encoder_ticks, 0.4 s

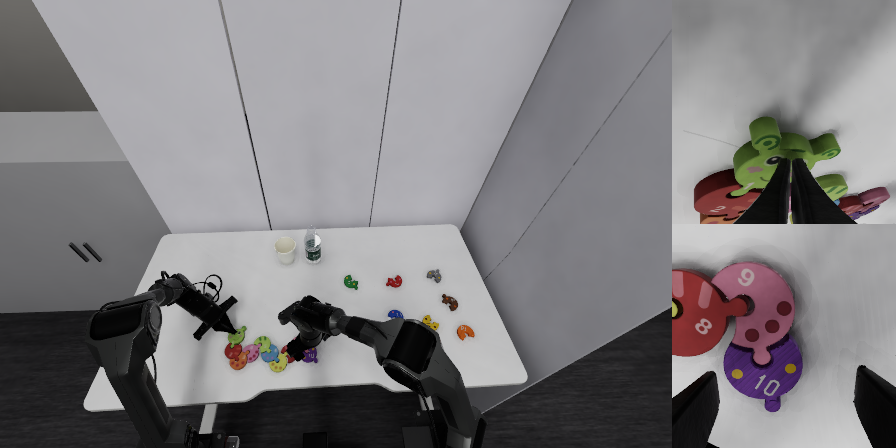R joints 56 121 -85 -2 60 19, 240 28 43, 4 2 -100, 59 -81 1, 74. L joints 13 117 -65 -31 65 -9, 303 268 27, -19 -51 -84, 67 -69 27, 0. Camera -81 -15 880, 69 -4 -72, -5 -100 1
2683,3422,1077,2025,2728,2263,74,2195,3383,1310,1695,2787,1945,0

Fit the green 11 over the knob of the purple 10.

2619,3417,1046,1967,2747,2442,75,2193,3385,1315,1702,2777,1943,0
